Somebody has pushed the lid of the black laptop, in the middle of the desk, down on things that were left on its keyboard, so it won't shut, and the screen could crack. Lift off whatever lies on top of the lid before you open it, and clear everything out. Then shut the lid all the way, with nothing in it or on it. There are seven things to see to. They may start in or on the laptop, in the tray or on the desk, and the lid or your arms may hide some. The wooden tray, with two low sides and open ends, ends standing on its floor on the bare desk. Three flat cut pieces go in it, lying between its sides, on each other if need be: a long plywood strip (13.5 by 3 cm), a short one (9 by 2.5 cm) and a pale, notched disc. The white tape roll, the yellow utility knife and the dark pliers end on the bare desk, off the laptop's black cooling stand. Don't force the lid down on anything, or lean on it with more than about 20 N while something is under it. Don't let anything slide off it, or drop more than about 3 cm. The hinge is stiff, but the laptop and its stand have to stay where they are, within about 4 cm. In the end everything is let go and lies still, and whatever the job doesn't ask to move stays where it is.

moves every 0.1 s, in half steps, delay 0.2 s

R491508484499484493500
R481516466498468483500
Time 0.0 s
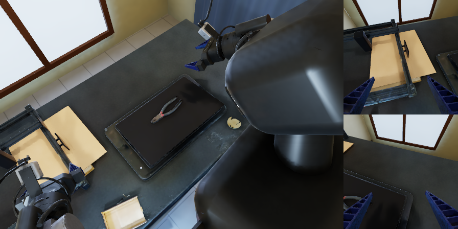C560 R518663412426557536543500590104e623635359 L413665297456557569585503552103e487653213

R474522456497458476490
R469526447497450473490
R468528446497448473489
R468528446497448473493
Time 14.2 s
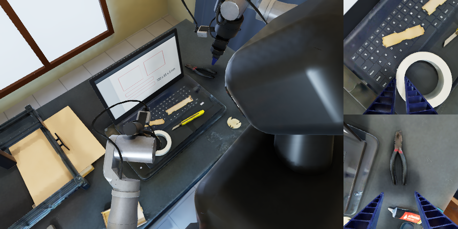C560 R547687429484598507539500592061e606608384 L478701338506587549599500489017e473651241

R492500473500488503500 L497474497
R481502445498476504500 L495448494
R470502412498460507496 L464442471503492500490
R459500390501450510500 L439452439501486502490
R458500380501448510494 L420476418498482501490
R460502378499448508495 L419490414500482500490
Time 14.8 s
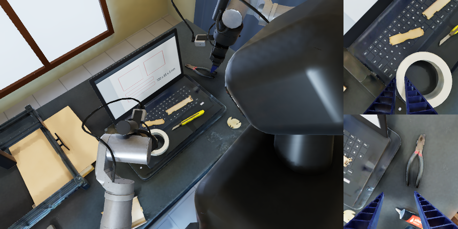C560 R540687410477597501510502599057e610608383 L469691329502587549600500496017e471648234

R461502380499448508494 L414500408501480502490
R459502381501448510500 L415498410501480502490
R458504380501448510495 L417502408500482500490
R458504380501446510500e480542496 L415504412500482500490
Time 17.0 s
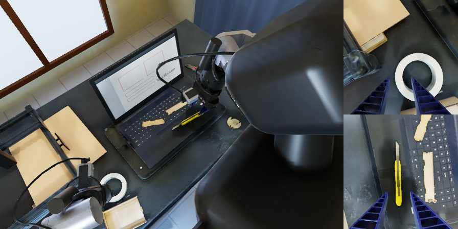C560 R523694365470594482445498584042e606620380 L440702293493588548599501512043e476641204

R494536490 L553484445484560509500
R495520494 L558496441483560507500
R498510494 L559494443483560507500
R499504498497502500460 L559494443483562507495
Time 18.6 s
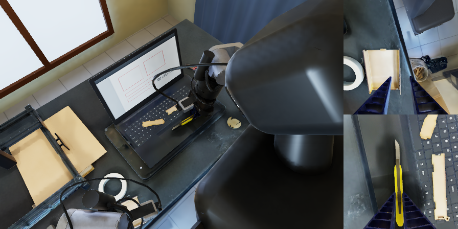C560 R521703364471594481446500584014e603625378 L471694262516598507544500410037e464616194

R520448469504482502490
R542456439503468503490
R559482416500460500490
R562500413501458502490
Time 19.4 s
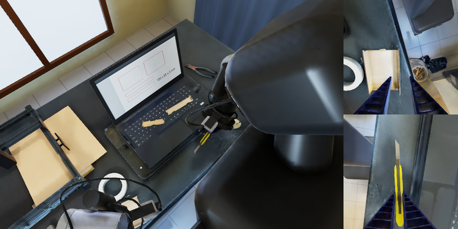C560 R538699340481594472418500557014e611622377 L471694262516598507544499410037e464616194

R497558505
R498534504
R495514507504500502526
R497506505504500502526
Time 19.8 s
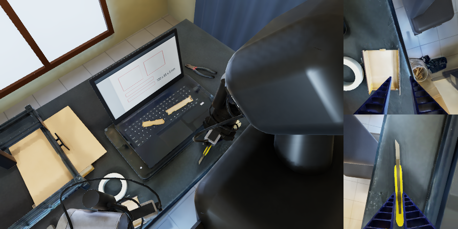C560 R539710338482594470417501555014e612627374 L471694262516598507544499410037e464616194

R497502505501500502520
R497500505
R497500505
R497500505
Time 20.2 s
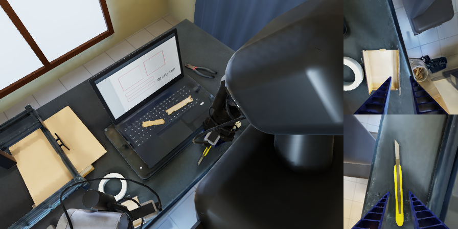C560 R539711338481594471417501555039e612628374 L471694262516598507544499410037e464616194

R498500504
R498500504
R498498504
hold
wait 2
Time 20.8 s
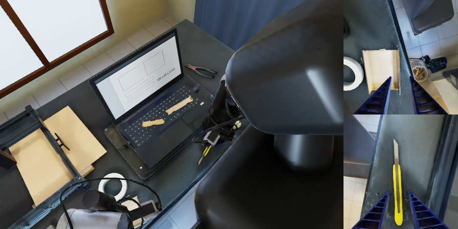C560 R539711338481594471417500555039e612627374 L471694262516598507544499410037e464617194

hold
R500472500 L500518503
R500444500 L501536504
R476424506500508503500 L502552506500500500493
R455414516498518504500 L502562509501500502493e492512515
R417440533497534508500 L504550507e485496513
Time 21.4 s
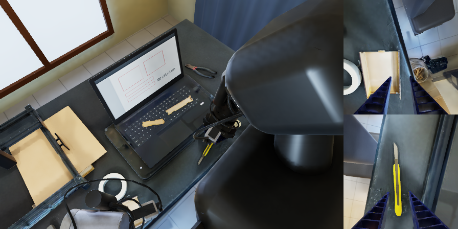C560 R538702339480594472418500558039e610625376 L471701263516599507544499410033e465619195

R391472545494546511500 L502534499
R383488549492550509505 L500520500
R382488553494552511505 L498510501e484484509
R379488553494552511505 L498504501500500500470e478474509
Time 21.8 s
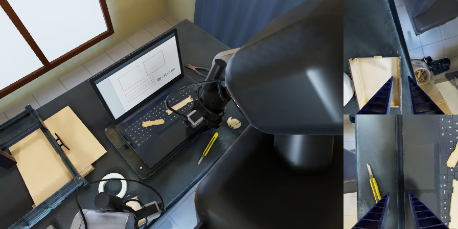C560 R517693347466591476440499580041e601627377 L472709263516599507544500410030e464620197

R380490552494552511500 L497500500500500500470
R404492542495540507500 L500500500500500500484
R427494532497530505500
R463498519498516504500e475516487 Le487484506
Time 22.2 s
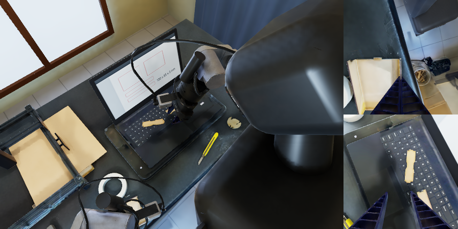C560 R492690359452587488475499597045e589633375 L472709264516598507544500410002e461617198

R490500504e492512491 Le487484506
hold
hold
hold
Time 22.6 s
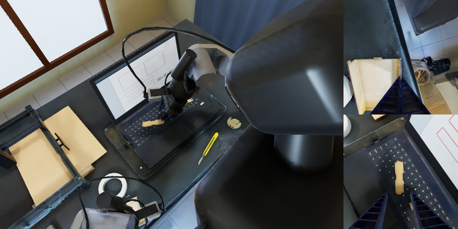C560 R489690360451586490479500598045e585635374 L472709264516599507544500410003e460615198

L501476502
L503450503
L528438529501494502498
L554440549501488502498
L579464569503488500498e489566563
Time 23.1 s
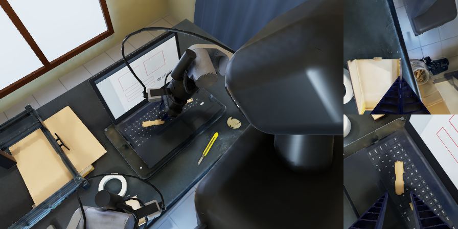C560 R489690360451586490479500598045e585635374 L474702265515599507547499412003e459616201

L589488577503486500498
L598496579502484499498
L597498577502484499498
L593504573502486499498
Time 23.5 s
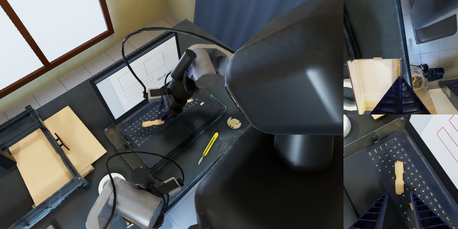C560 R489690360451586490479500598045e585635374 L492697280514599509559500419003e459630216

L586512568500486500498e519544619
L559540546500490500498e508516578
L531566526
L512558505
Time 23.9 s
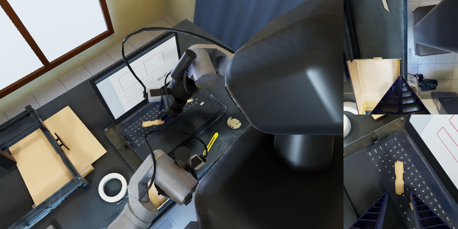C560 R489690360451586490479500598045e585635374 L509703295513598513567501426003e464643235

L506536498
L499516498498498501528e487488509
L500506497498498501528e482482513
L497502500500502500519
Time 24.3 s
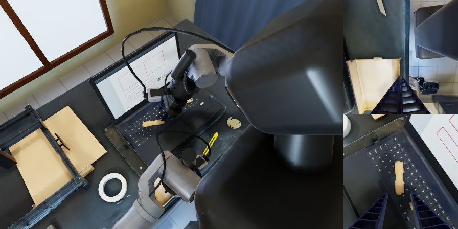C560 R489690360451586490479500598045e585635374 L511709295513598512568500427011e465644237

hold
hold
hold
hold
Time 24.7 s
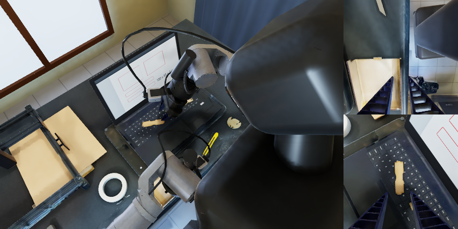C560 R489690360451586490479500598045e585635374 L511709295513598512567500426029e463643238

hold
hold
R487516498 L499476498
R475534496 L496452498500498500500
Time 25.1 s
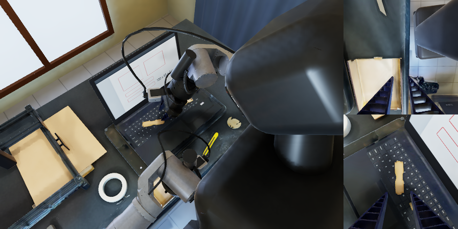C560 R489691360451586490479499598045e583636373 L510708295513598511567499426029e462641238

R465548491 L459438502501486502500
R462554490 L425438497501476502500e449438475
R478542493499500498496 L397456495503466503500e445426450
R493528498 L386470494503462503500
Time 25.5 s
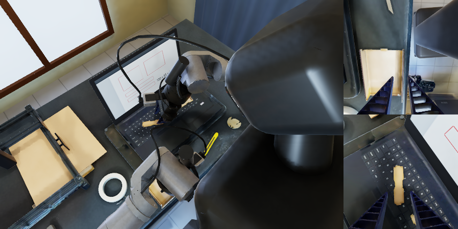C560 R483699359451586490479499598045e580638371 L503698293512599511575498433029e458636235

R496516501 L383478488500460500500
R499510498 L382478490500460500500
R500504497500500500460 L380480488501460502500
R502502499500500500460 L382480490501460502500
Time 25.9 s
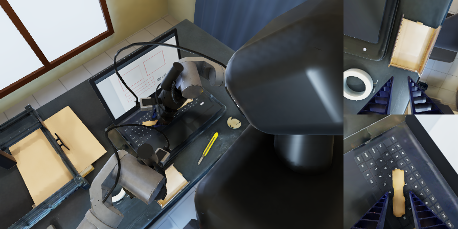C560 R482703359451587490479500598035e578640369 L476692291508599515592499460029e451621222

R500500497500500500473 L382480487501460502500
R500500497500500500477 L380478488501460502500
R499500498500500500477 L404484488498468501500
R499500498500500500477 L427488492500476500500
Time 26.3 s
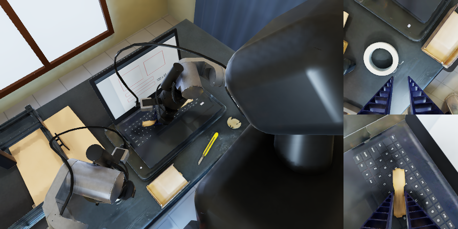C560 R482703359451587490479500598023e578640369 L455689288503598517599500485029e450614216

L463492498500490500500
L487496501e503508500
Le503512500
hold
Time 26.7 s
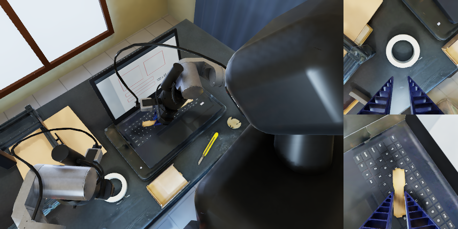C560 R482703359451587490479500598023e578640369 L446687287501599517600500495029e450611214

hold
R502476496
R502454493500498500490
R507446459500486503490
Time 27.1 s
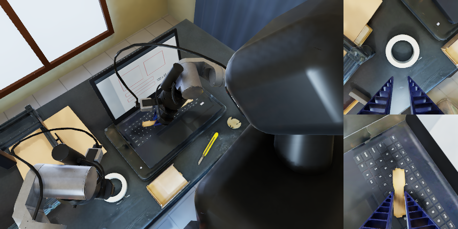C560 R482702358452587490480500598023e578640370 L446687288501599517600500495029e450612214

R516456422498478501490
R524478394499474498490
R526494384500470500490
R525500383500468500490
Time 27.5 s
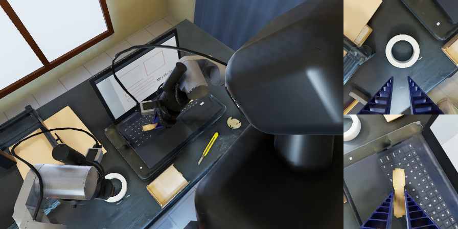C560 R485694345453587484467500594023e577639370 L446687287501599517600500494029e450612214

R527502386500470500490
R526502387500470500490
R527504386500470500490
R524512397500472500490
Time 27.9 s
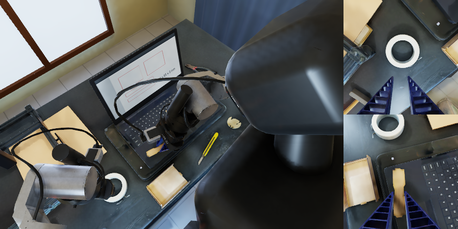C560 R490695320458587474447500585023e573643365 L446687287501599517600500494029e450612214

R522522404500474500490
R515536441500484500490e499524469
R509546471500492500490e511520477
R505532493
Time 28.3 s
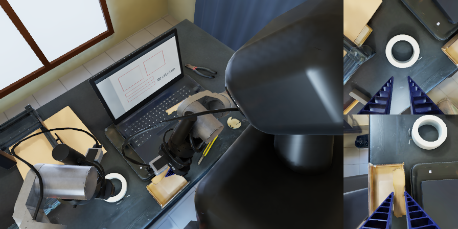C560 R494700301463587467433499574023e570647360 L446687287501599517600500494029e450612214

R503510497
hold
hold
R503520500
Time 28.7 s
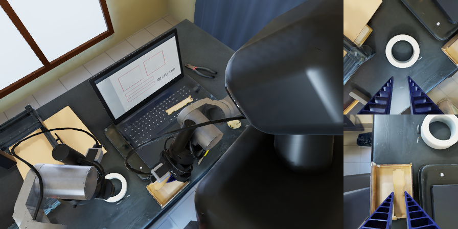C560 R494703300463587467432500573023e571648357 L446687287501599517600500494029e450612214

R507538499
R510542499
R505534503
R503518503499502498514
R503506503499502498506
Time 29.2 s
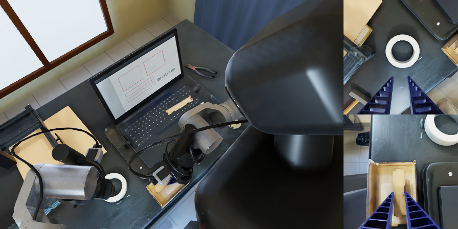C560 R495709300463587466432499573023e573650356 L446687287501599517600500494029e450612214

hold
hold
hold
hold
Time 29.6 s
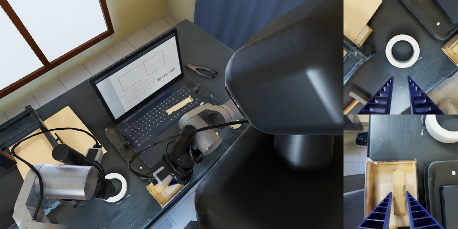C560 R495710300463587466433500574029e574650356 L446687287501599517600500494029e450612214

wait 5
R500476500
R500450500
R502424520
R507416539
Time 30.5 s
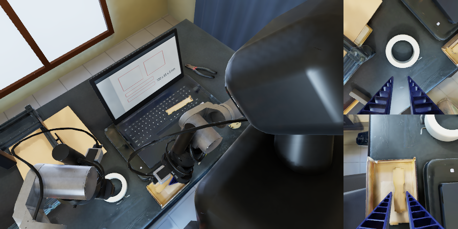C560 R496706300464587466433501574029e574648358 L446687287501599517600500494029e450612214

R512442577503502503504
R519470603
R525488616501504502506
R524490615500506503500
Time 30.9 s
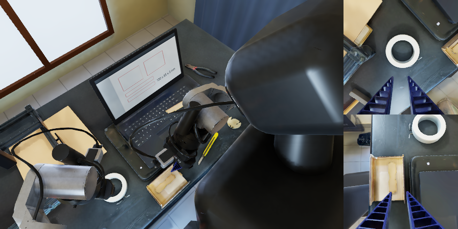C560 R499695315463587467433500574032e578642367 L446687287501599517600500494029e450612214

R527492615500506500506
R526494618502506499505
R525494619501506502506
R525494619e550468515
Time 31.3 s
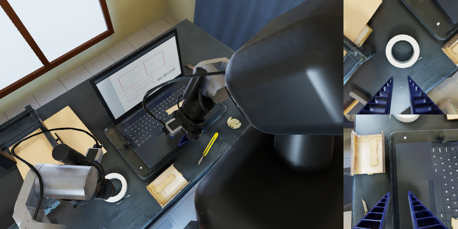C560 R505693339462587468435500576038e592633375 L446687287501599517600500494029e450612214

R526496621500506500506e539472511
R526496621500508500505
R526494621502508499506
R528494619502506499500
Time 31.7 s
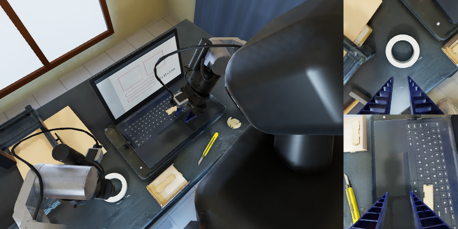C560 R511691363460586469438500578045e601626378 L446687287501599517600500494029e450612214

R521496596
R517496573
R508498536
R503498513
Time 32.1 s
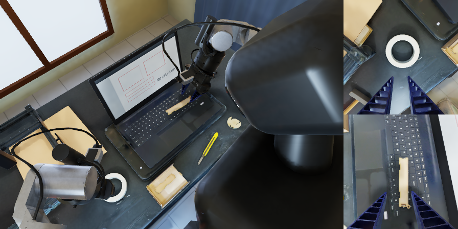C560 R516690384460587470440500580049e603621380 L446687287501599517600500494029e450612214

R500500497
hold
R488516489500500500500
R479532482
R472550480
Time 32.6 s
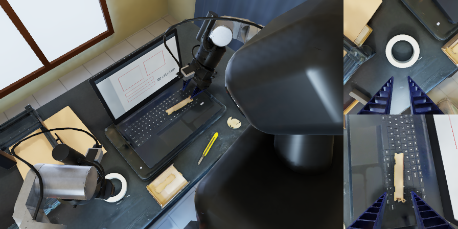C560 R514692384460587470440500580049e601623380 L446687287501599517600500494029e450612214

R469556480
R480544486
R493530495
R498518504
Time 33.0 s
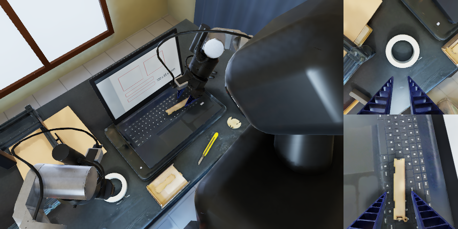C560 R510701380460586470440500580049e597627378 L446687287501599517600500494029e450612214

R498512501
R500506503502502499460
R501504502500500500460
R500502500501498502465
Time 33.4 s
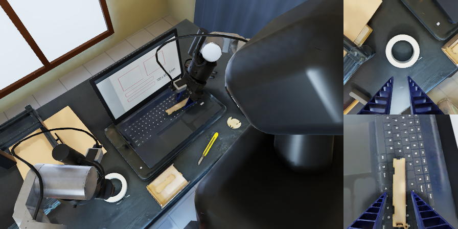C560 R510703380460587470441500581031e597628378 L446687287501599517600500494029e450612214

R500502500500500500474e501492504
R499502498500500500474e500492506
R500502500500500500474
hold
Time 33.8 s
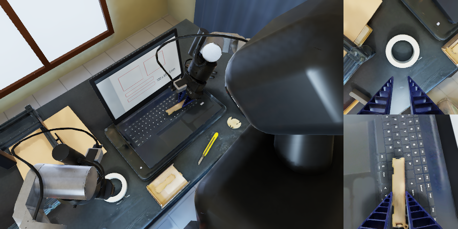C560 R510703380460587470440500580027e597627378 L446687287501599517600500494029e450612214

R499478496
R499454490
R493446453
R490452419501496502490
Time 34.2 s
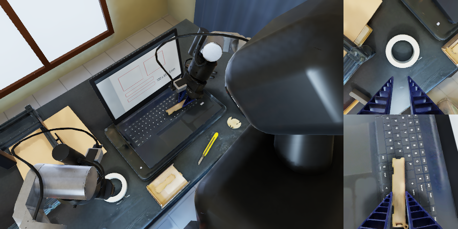C560 R509698378460587470442501581027e598626379 L446687287501599517600500494029e450612214

R490476394503490500490
R490494386503492500490
R490500376500492500490
R491500378500492500490
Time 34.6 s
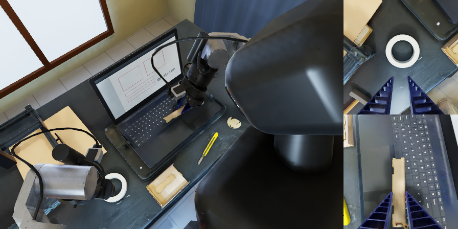C560 R507694357460587470440500580027e597628378 L446687287501599517600500494029e450612214

R488498380501492502490
R488498377501492502490
R488498377501492502490
R488498377500492500490
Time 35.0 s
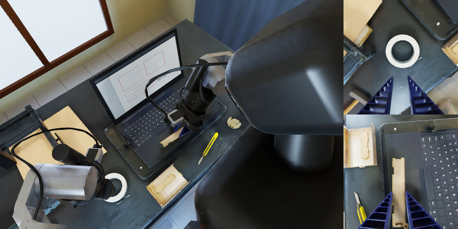C560 R505694335461587469438500578027e591634374 L446687287501599517600500494029e450612214

R489498379500492500490
R489500382500492503490
R490508389500492503490e448544441
R494518396500494500490
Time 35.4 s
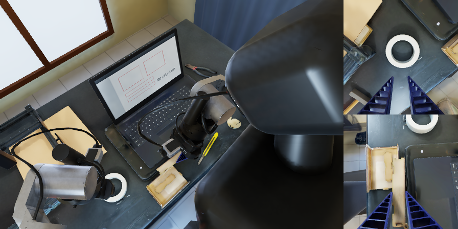C560 R502694310462587467435500576027e580643365 L446687287501599517600500494029e450612214

R499534432
R501546465
R501532492
R503510497
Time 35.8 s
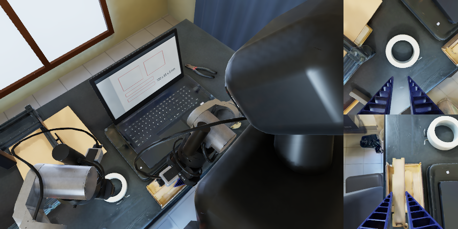C560 R501700295463586466433500574027e574650356 L446687287501599517600500494029e450612214

hold
hold
R500520503
R500538503
R503542503
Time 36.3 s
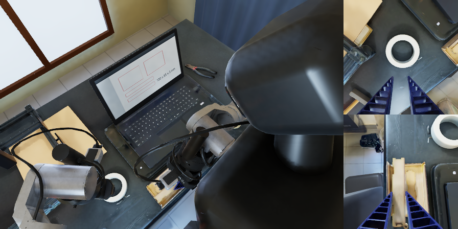C560 R500702294462586466433500574026e574651355 L446687287501599517600500494029e450612214

R503532503
R503518503502498499514
R503506503502498499506
hold
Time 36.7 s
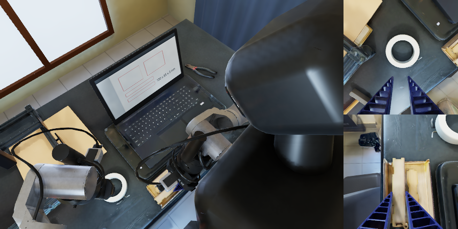C560 R500708295463587466433500574031e576651354 L446687287501599517600500494029e450612214

hold
hold
hold
hold
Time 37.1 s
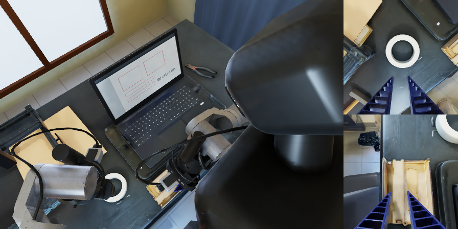C560 R500708295463587466433500574033e576651355 L446687287501599517600500494029e450612214

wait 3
R503478503
R504454505
R519446534501502502500
R540450561503502500500
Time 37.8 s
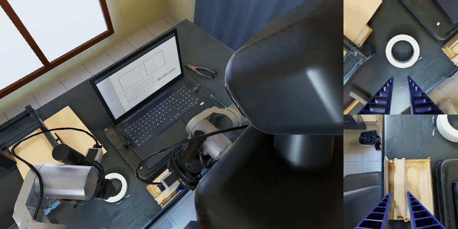C560 R502704295464587466432501574033e577650357 L446687287501599517600500494029e450612214

R557472583505502496500
R564488588505502496500
R568498592505504496500
R567496588505504496500
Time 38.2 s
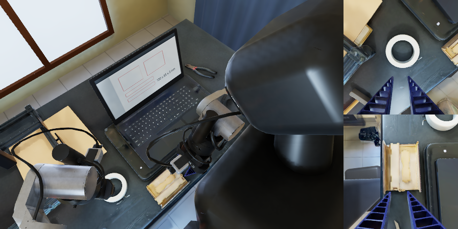C560 R515698314467589470433500575033e589641367 L446687287501599517600500494029e450612214

R571496587505504496506
R574496584505504496506
R578498583505504496511
R581498580505504496508e593414506
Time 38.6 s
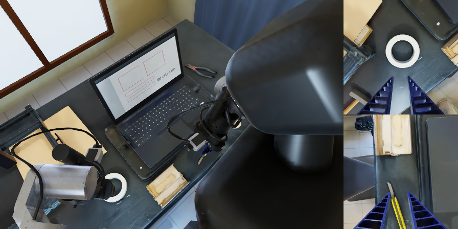C560 R531698332469591474435500576039e609627374 L446687287501599517600500494029e450612214

R584498578503504495513e584404498
R583498576503504495510
R587500581506504495516
R590502578506504495512
